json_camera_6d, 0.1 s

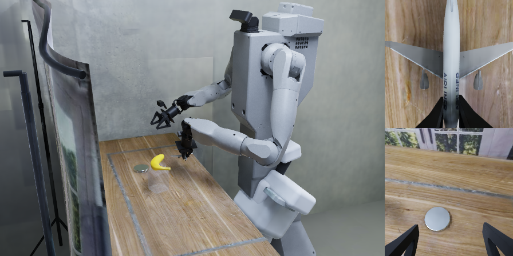R -204 -16 2106, -76 60 -26, -52 -30 80, 69. L -41 154 2041, -10 77 63, 96 -10 27, 15. Camera 936, 0 -94 -34
{"right": {"position": [-0.204, -0.016, 2.106], "rotation": [-0.405, -0.739, -0.538, -0.515, -0.302, 0.802], "gripper": 0.069}, "left": {"position": [-0.041, 0.154, 2.041], "rotation": [-0.275, -0.629, 0.728, 0.956, -0.101, 0.274], "gripper": 0.015}}

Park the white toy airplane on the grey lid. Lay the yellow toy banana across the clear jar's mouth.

{"right": {"position": [-0.205, -0.026, 2.139], "rotation": [-0.415, -0.759, -0.501, -0.451, -0.306, 0.838], "gripper": 0.070}, "left": {"position": [-0.074, 0.148, 2.051], "rotation": [-0.302, -0.632, 0.713, 0.947, -0.110, 0.303], "gripper": 0.000}}
